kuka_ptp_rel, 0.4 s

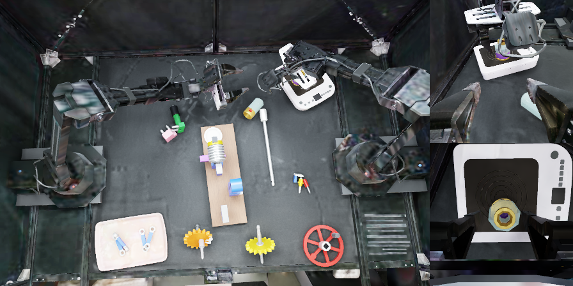R joints -48 12 21 -18 62 -64, 303 -273 63, 12 -24 -96, -89 -46 0, 55. L joints 33 31 17 31 -43 -17, 265 -75 120, 22 -96 -16, -98 -21 -3, 53. Camera -158 24 1053, 23 -1 -97, -4 -100 0

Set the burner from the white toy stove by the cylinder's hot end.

R: PTP_REL {A1 -0.04, A2 -0.02, A3 0.05, A4 -0.06, A5 0.02, A6 0.08}
R: GRIP(14.6)
L: GRIP(54.6)
